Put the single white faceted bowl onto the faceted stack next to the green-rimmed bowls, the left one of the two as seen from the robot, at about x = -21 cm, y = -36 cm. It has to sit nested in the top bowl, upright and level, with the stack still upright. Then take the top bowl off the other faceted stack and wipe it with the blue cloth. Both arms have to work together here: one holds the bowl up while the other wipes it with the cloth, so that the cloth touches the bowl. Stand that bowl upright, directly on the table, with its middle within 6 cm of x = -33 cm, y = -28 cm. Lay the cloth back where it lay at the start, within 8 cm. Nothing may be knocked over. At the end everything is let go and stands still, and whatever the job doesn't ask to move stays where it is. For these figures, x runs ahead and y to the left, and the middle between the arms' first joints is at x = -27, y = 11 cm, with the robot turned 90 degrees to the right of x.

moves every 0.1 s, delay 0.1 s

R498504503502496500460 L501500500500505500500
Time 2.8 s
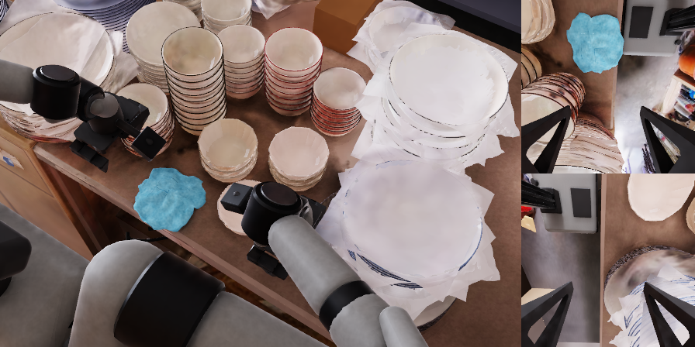C559 R510723343498600501552501586089e530637268 L435724394500600503447503415089e361637375

R497508506504492499460 L500502499499510500500
R495512510507487499465 L500502499499515501500
R494515511508485499485 L497503501500516502500
R495517511508485499500e498498504 L497503501500517502500e501486495
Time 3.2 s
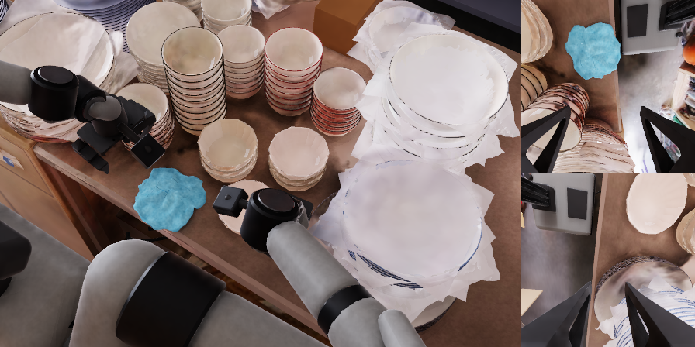C559 R507725347498600508540493592041e530638268 L438724392502600502434503425090e361635374

R495517510507485498500e498497506 L498502500499518501500e502486496
R497513514508484497500 L501499505501518500500
R495509520510483498500 L504498504501518500500
R495514514509484499500 L500502500499518501500
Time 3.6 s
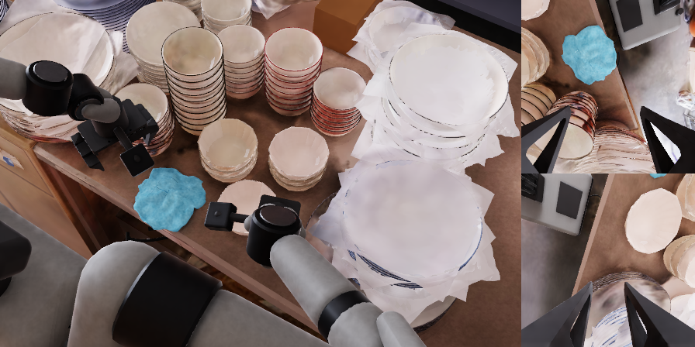C559 R505731352497598519519482597040e530638269 L438725392502600502416503445090e360632373

R493518510508484499500 L499503500500518501500
R492518510507484499500 L499502500500518501500
R493517511507484498500e501507510 L499503501500518502500
R493515510507486498500e501507510 L498503502500516502500
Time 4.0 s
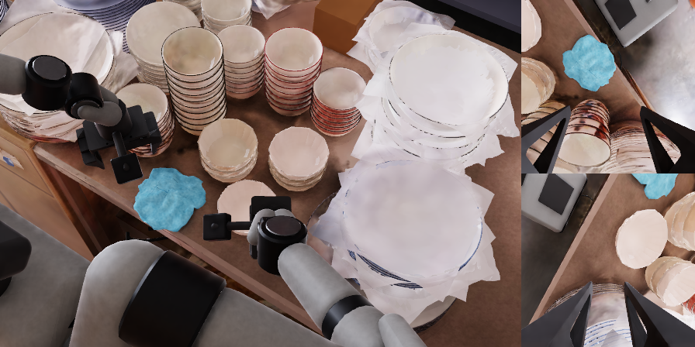C559 R502737357493595530497470595040e530641271 L439726391502600501405502469090e361631373

R494512509506488499500 L499502502500514501500e505496502
R496508511506490499500 L501501501500512501500e505496502
R500505506503494499500 L501500502500506501500
R498506503502495500500 L502500501500505500500
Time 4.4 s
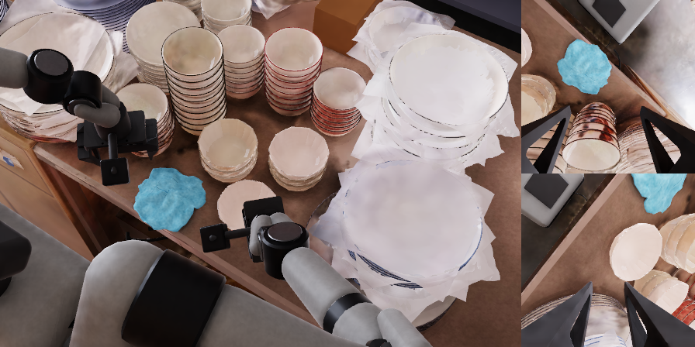C559 R500741360490593536483463591040e530644273 L438727391500600500401500486090e362630373

R498506504503494499500 L501500501500506500500
R499506505503494499500 L501500502500506500500
R498506504502495499500 L501500502500506500500
R498506504502495499500 L500501503501506500500
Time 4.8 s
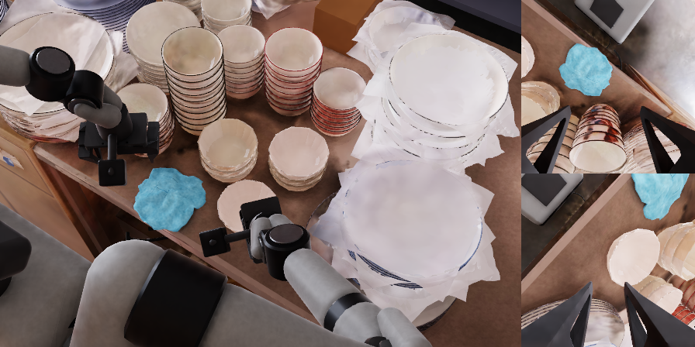C559 R499742361488591538476460588040e531645274 L439727390500600499400500494090e362630374

R498505504503495499500 L501501502501505500500
R499505503502495500500 L501500502500504500500
R500504501
R501502501 L501500502
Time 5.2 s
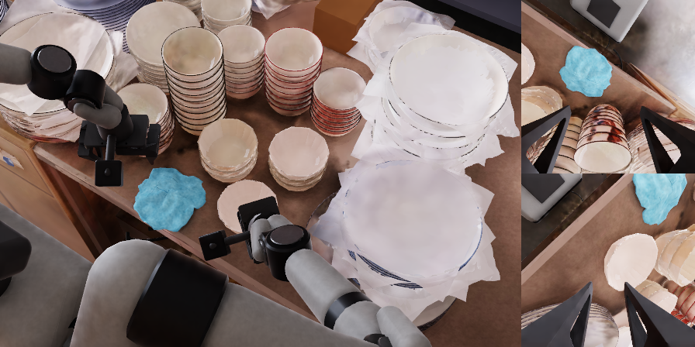C559 R498744362485590540472457586040e531647275 L439727390499600499400499500090e363631374

hold
hold
L500500502
hold
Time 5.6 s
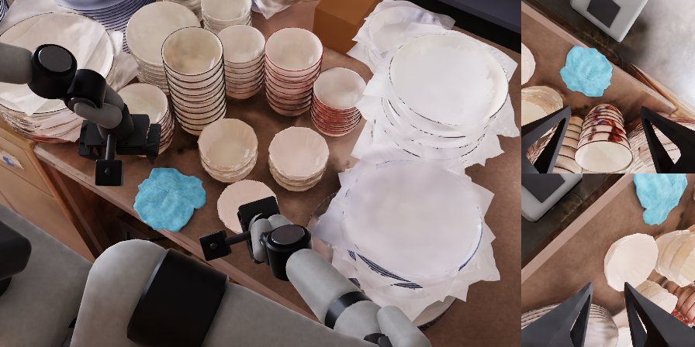C559 R498744363485590540471457586040e531647276 L439727390499600499400499501090e363631374

hold
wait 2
R500509504
R500516507
R498514506
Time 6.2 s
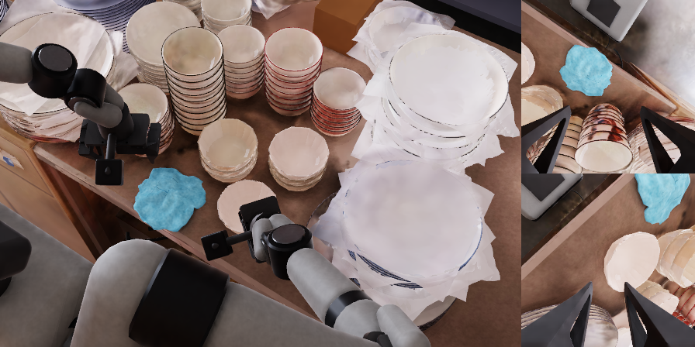C559 R499746364486590540470457585040e531648277 L439727391499600499400500501090e363631374

R496511505
R499510506
R500510506
R499508504
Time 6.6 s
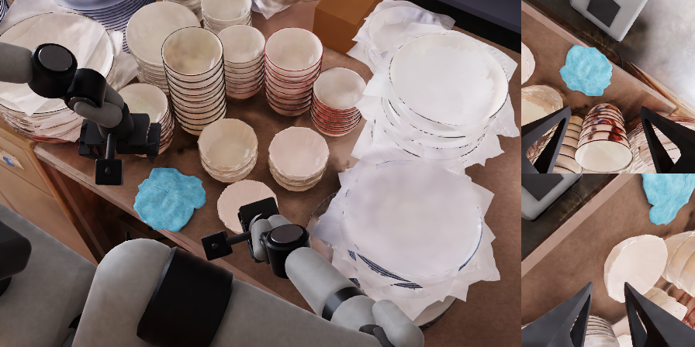C559 R498751366485590540470457585040e531653280 L439727391500600500400500501090e363631374

R499506504
R500505504
R500505503
R500505503
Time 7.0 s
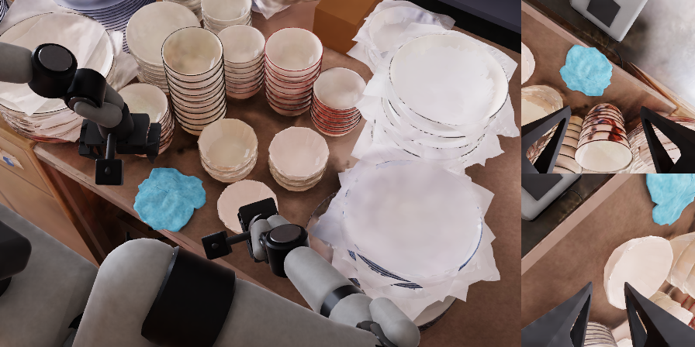C559 R498754367485590540470457585040e530655281 L439727391500600500400500501090e363631374

R499505503
R500504503
R500501502
hold
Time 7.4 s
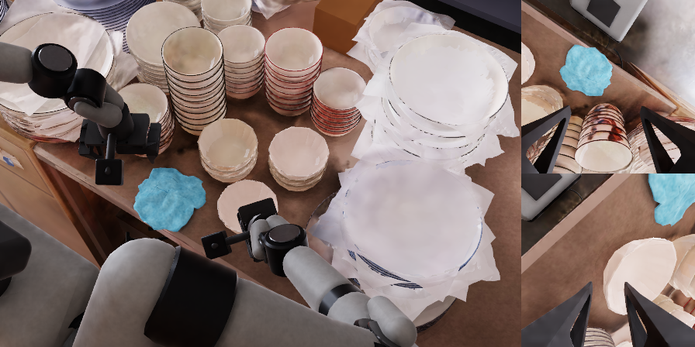C559 R497755368485590540470457585040e530657282 L439727391500600500400500501090e363631374

hold
hold
R501500500501501499460
R501500500501501499460
R499500499500500500475
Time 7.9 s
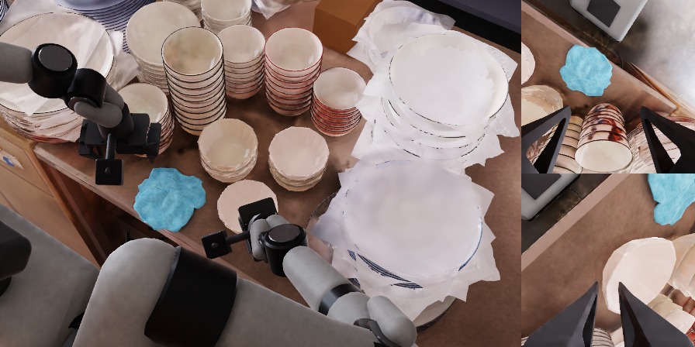C559 R498755368486590541470457585015e530657282 L439727391500600500400500501090e363631374

hold
hold
hold
hold
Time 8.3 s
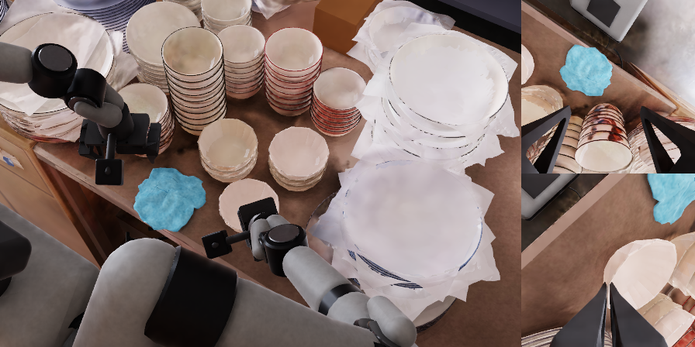C559 R498755368486590541470457585003e530656282 L439727391500600500400500501090e363631374

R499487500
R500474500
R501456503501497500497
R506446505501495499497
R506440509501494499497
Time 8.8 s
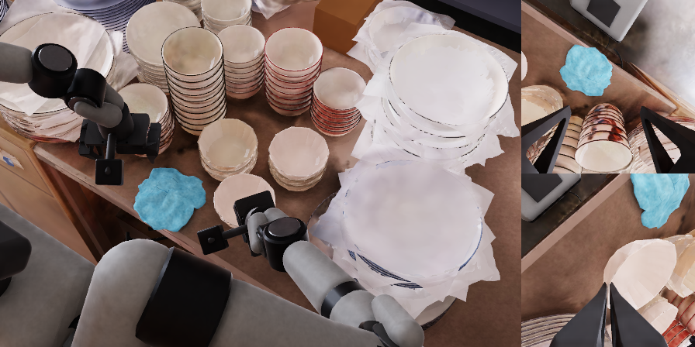C559 R496745367484590540468457585003e531650280 L439727391500600500400500501090e363631374

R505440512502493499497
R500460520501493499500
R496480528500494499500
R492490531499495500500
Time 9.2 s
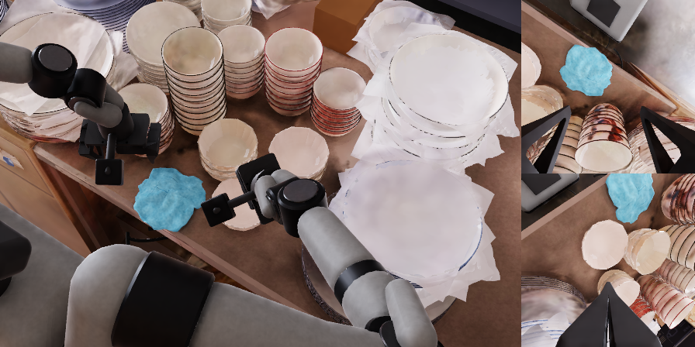C559 R498725374482590540460456580000e531639278 L439727391500600500400500501090e363631374

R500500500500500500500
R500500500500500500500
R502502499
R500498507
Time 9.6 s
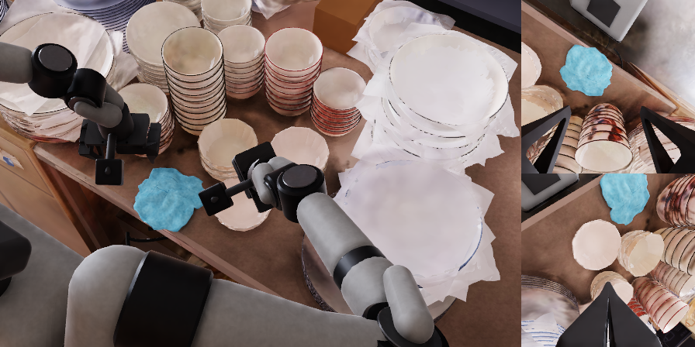C559 R497725377481590539458457580000e531641281 L439727391500600500400500501090e363631374

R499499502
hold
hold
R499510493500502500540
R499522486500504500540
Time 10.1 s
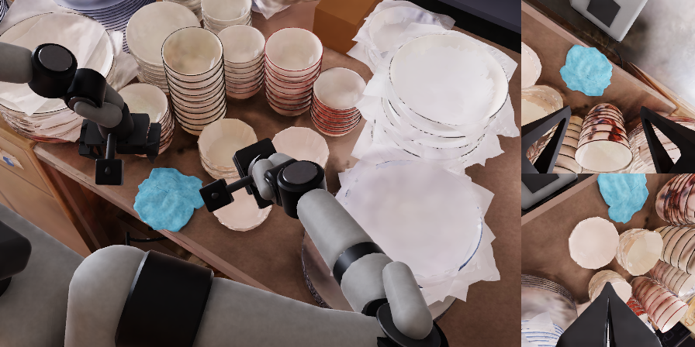C559 R497725379481590539458456580004e531642282 L439727391500600500400500501090e363631374

R499531480499506501531
R499535477499507501511
R501529483500506500500
R499529486500505501500
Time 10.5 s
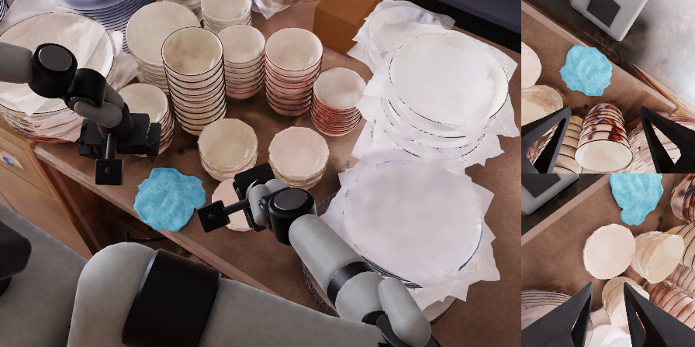C559 R496736372483590540464457583039e531645280 L439727391500600500400500501090e363631374

R500529490500504501500
R501528491500504500500
R501519494500503499500
R498514501
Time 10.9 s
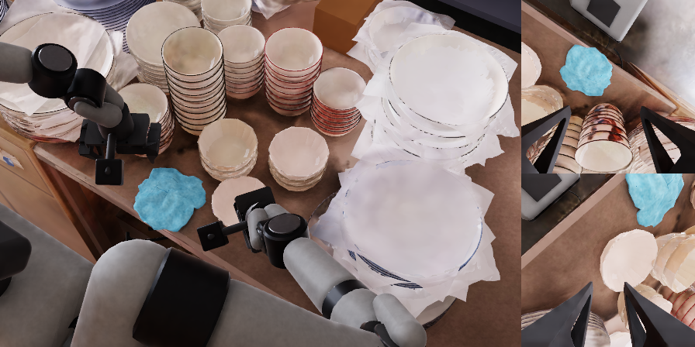C559 R496746368484590540469457585039e531651280 L439727391500600500400500501090e363631374

R500514505
R500514506
R499511505
R501507505
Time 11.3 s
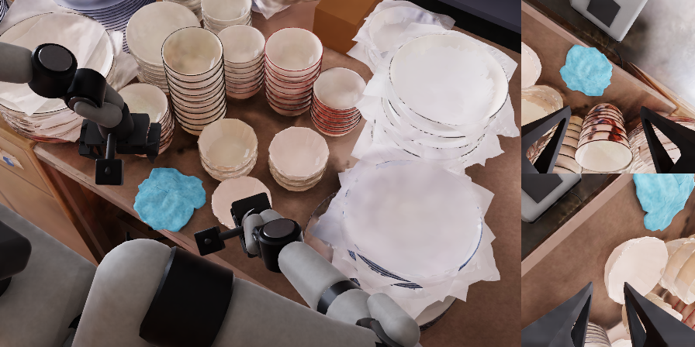C559 R494751368484591539469458585039e530654282 L439727391500600500400500501090e363631374

R502506505
R503506504
R502506504
R502506504
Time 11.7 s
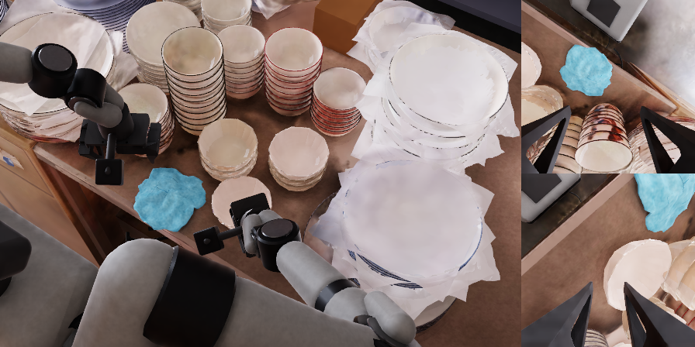C559 R494753369484591539469458585039e530656283 L439727391500600500400500501090e363631374

R503506504
R503503503
R503501503
R503500502
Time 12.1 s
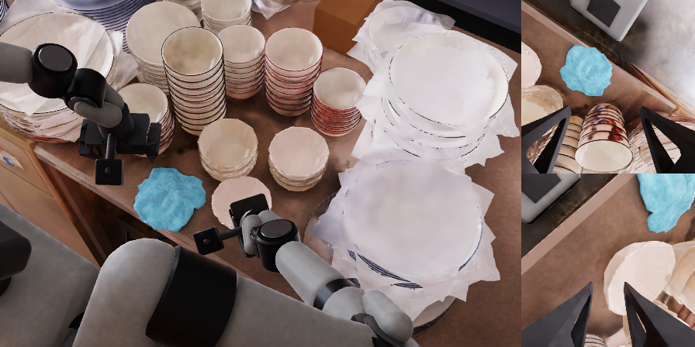C559 R494755370484591540469457585039e530658284 L439727391500600500400500501090e363631374

R503500502
R503500502
R503500502
R503501501
R502501501
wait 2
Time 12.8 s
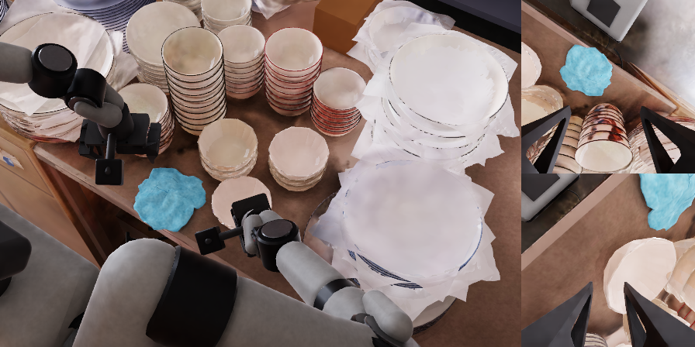C559 R495755370485590540470457585039e530658284 L439727391500600500400500501090e363631374

hold
hold
R500500500500500500461
R500500500500500500461
R500500500500500500475
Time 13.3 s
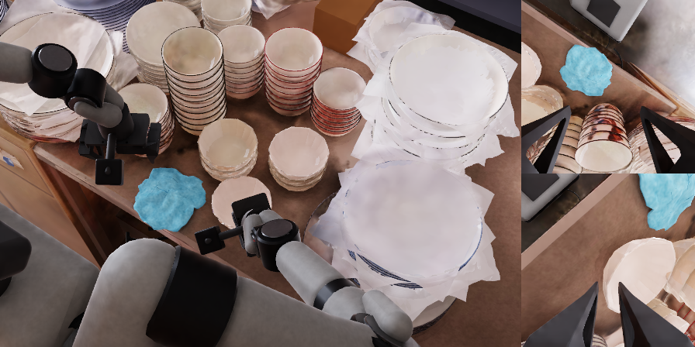C559 R495755370485590540470457585015e530658284 L439727391500600500400500501090e363631374

hold
hold
hold
hold
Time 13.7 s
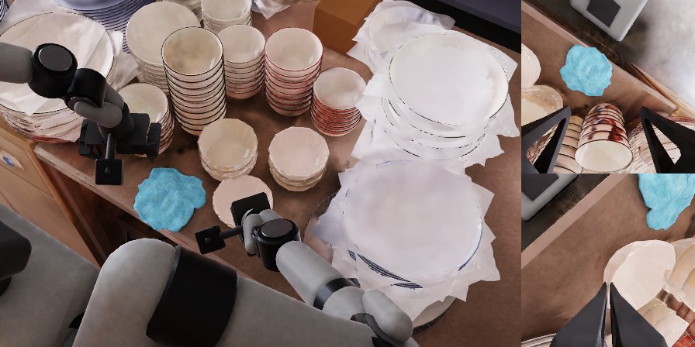C559 R495755371485590541470457585003e530657284 L439727391500600500400500501090e363631374

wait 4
R501496495
R502492491
R502479489
R502467490
R503452497501497501497
R505444502501494500497
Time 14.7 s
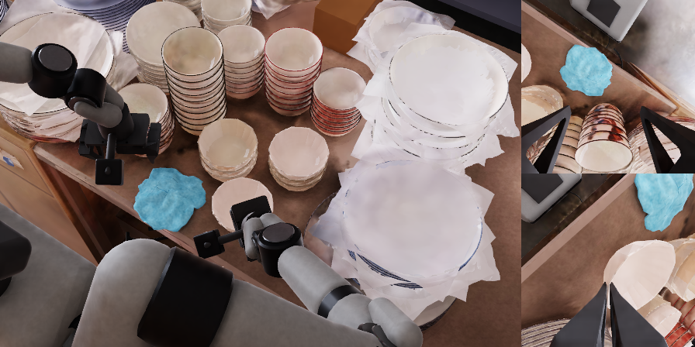C559 R495747366484590540469457585003e531651280 L439727391500600500400500501090e363631374

R504441510501492500497
R502442516501491500497
R497462526501493500497
R491480534501494500497
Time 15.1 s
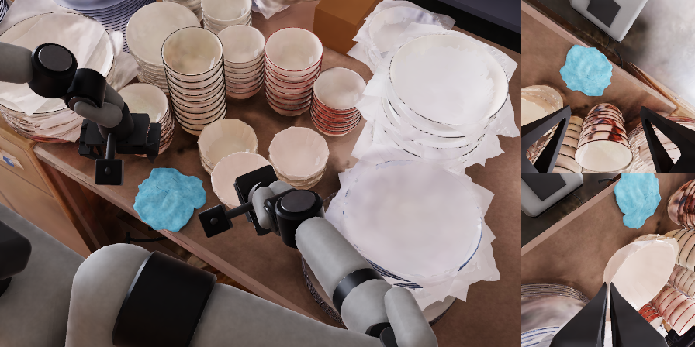C559 R497727370481591538461457582003e531640277 L439727391500600500400500501090e363631374

R488492536501495501497
R485495536500494502497
R487497536500495502497
R488497534501496501497
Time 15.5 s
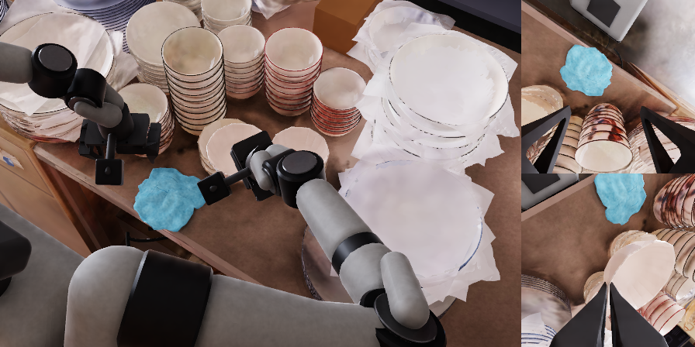C559 R495724383479591537456458579003e531643286 L439727391500600500400500501090e363631374

R488497522500496501497
R490501517500497501497
R493504516
R494504516
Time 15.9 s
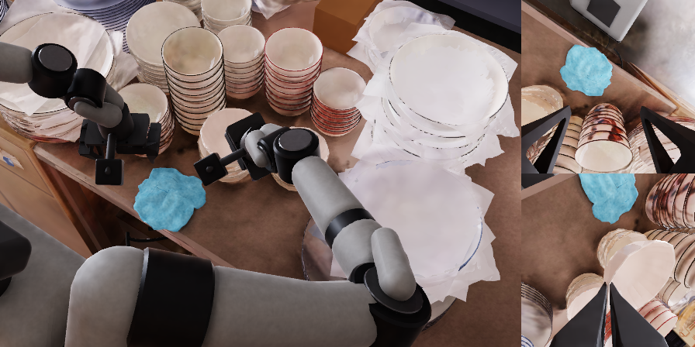C559 R493725392478591536454458578003e530647294 L439727391500600500400500501090e363631374

R493503513
R495502511501498501497
R496501509
R497499509
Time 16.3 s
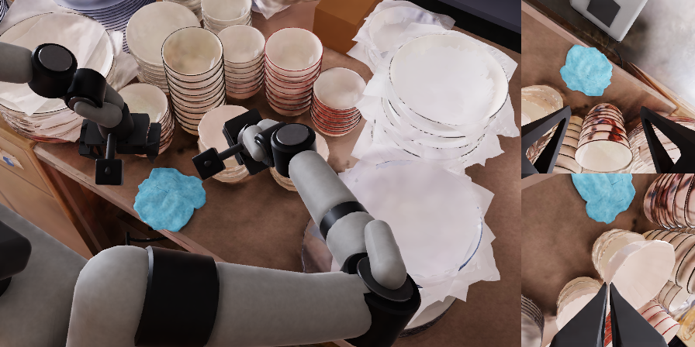C559 R491728396477590536454457578003e529651298 L439727391500600500400500501090e363631374

R496499508
R496499508
R497499507
R497499507
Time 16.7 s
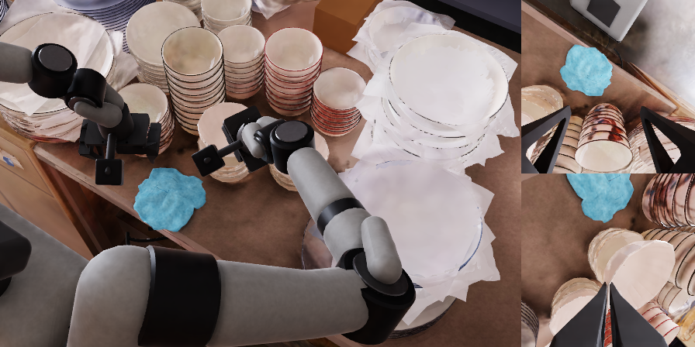C559 R491729398476590536454457578003e528652300 L439727391500600500400500501090e363631374

R497497505
R497497503
R498496502
R498496502
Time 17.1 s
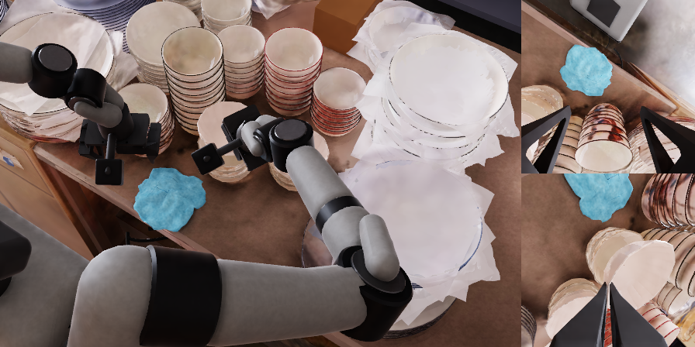C559 R490730399476590536454457578003e528653301 L439727391500600500400500501090e363631374

R498496502
R498496502
R499497502
R499498502
R499498501
hold
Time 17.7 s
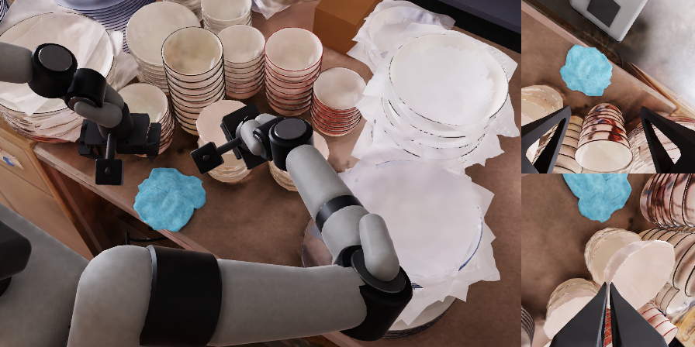C559 R490729399476590536453457577003e527653301 L439727391500600500400500501090e363631374

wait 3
R500509500501499499497
R500516499
R497517498
R496516497500500500497
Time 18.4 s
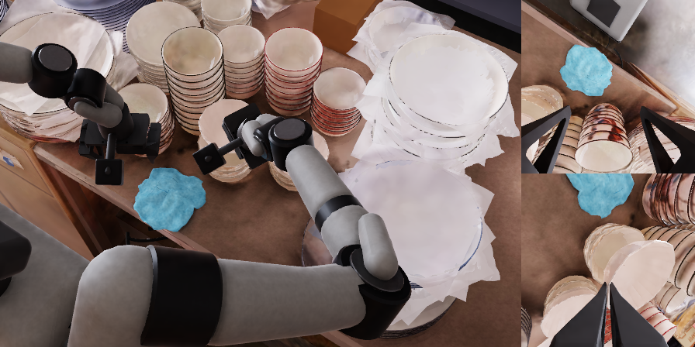C559 R491731400478590537452457576003e527654302 L439727391500600500400500501090e363631374

R496514498
R497512499
R498510500
R498509500
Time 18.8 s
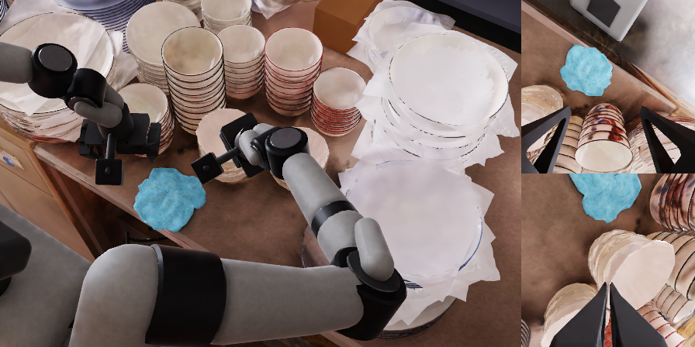C559 R490736399477590537451457576003e527656302 L439727391500600500400500501090e363631374

R498509499
R498510499
R498510499
R498508499
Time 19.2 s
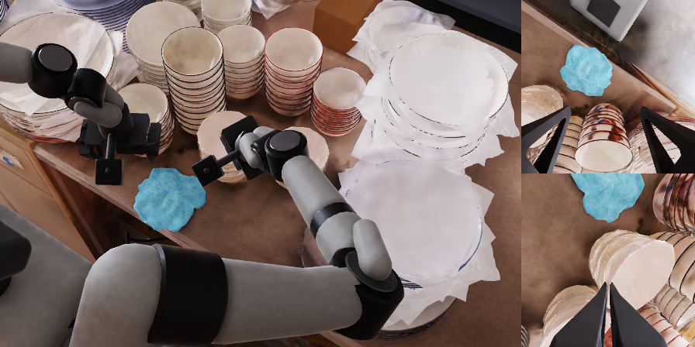C559 R490738399478590537451457576003e526658303 L439727391500600500400500501090e363631374

R498505499
R499504498
R499504498
R499504498
R499504498
R500503499
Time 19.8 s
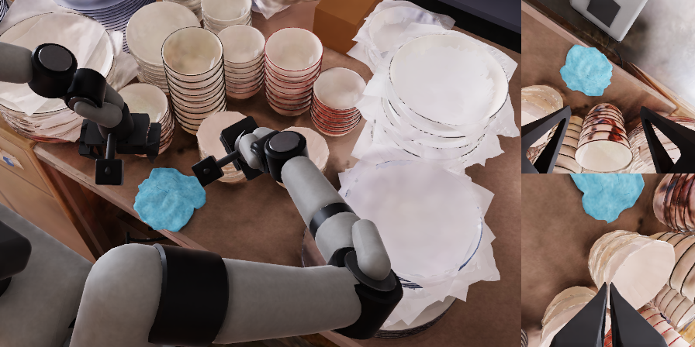C559 R490739399477590537451456575003e526658303 L439727391500600500400500501090e363631374

R500502500
hold
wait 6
R500501499500499499537
R500501499500499499537
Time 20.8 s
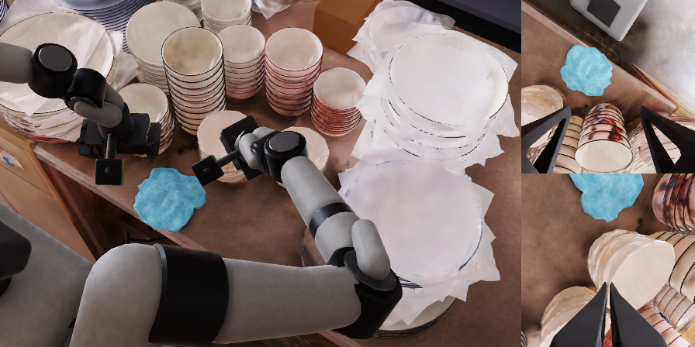C559 R490739400478590538451456575007e526658303 L439727391500600500400500501090e363631374

R499500499500500500528
R500498501500500500508
R499498501
R499498501
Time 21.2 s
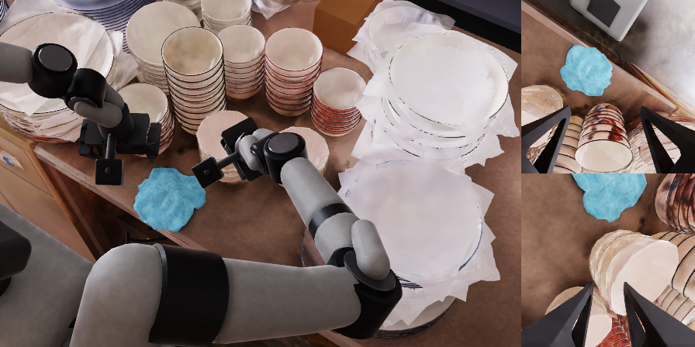C559 R490739399478590537451457575038e526658303 L439727391500600500400500501090e363631374

hold
R502488495 L502506500500503500500
R506477490 L505511500500505500500
R515474488500505500500 L509518499500508499500
R525482487500511499500 L511522496499510499500
R528495486499516500500 L511524495499510500500
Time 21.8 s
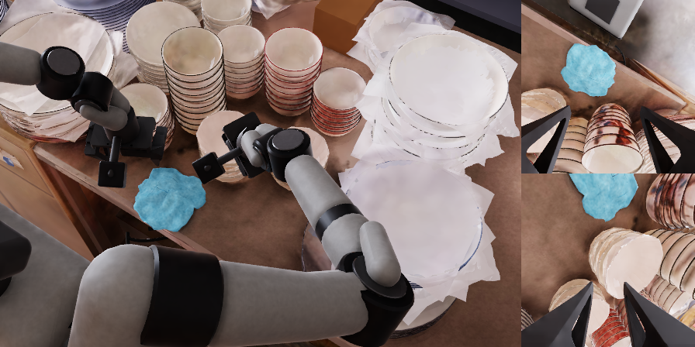C559 R492731397479589539454455577038e528653299 L441731392500600501400500509090e366634376

R528502487499518501500 L511523496499510500500
R528505488499519501500 L512523496499510500500
R526506488499518501500 L511523496499510500500
R523505489499516501500 L511521495499510500500
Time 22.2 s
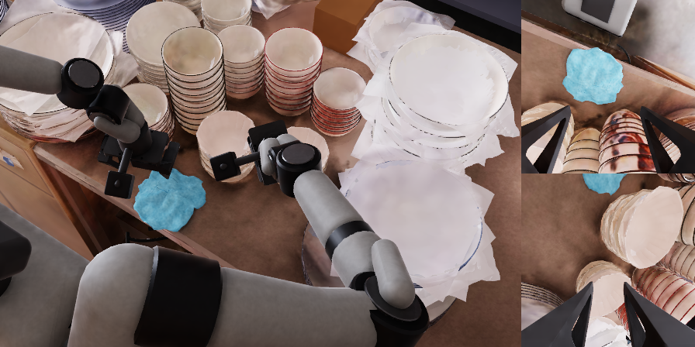C559 R504731393489590542474456586038e530651292 L446739392500600501403499523090e371640380

R520504490499514501500 L509518496499508499500
R516503492499511501500 L508515497499506499500
R508503495500506501500 L504509497499503500500
R506502496500506501500 L504507497499503500500
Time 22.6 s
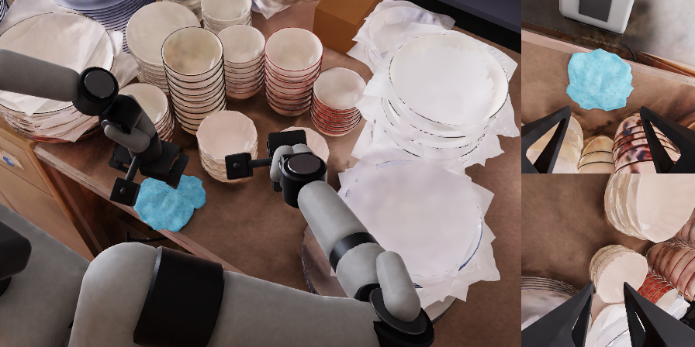C559 R512733390496590543490457590038e531650289 L449745391500600501405500533090e375645383

R506501496500506501500 L503508497499503500500
R507501496500506500500 L503509498499503500500
R507501497500505500500 L502508497499503500500
R504501497500504501500 L503506498
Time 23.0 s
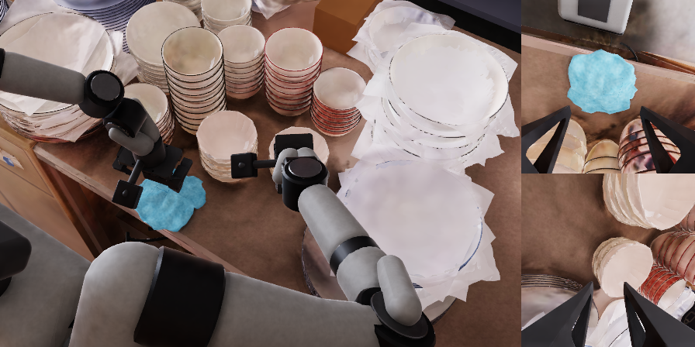C559 R515733389500590543497457590038e531650288 L450748391500600501407500536090e377647383

R504501497500504501500 L502506497500502500500
R505501497500504501500 L502506497500503500500
R505501497500504501500 L502506497
R503501497 L501505497
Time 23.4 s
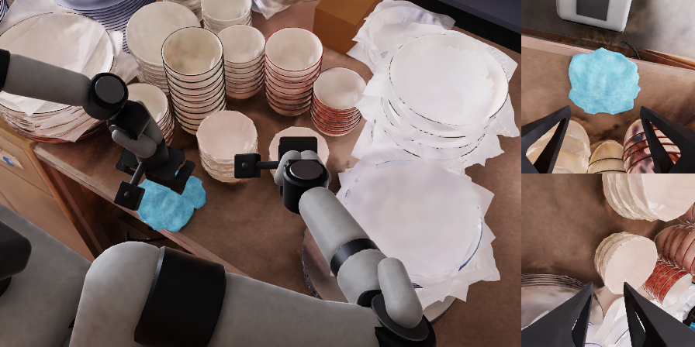C559 R517734388501590543501457590038e531651288 L451749391500600502408500539090e378648384

L500504497
L499503498
L499502498
L499502498
L499502498
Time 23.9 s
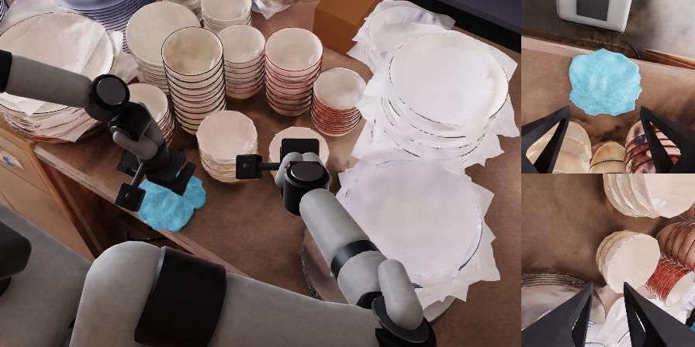C559 R517734387501590543503457590038e531651287 L451750391500600501408500540090e378649384

L499502498
hold
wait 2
R500504502 L499512500499501500500
R501507504 L499524500
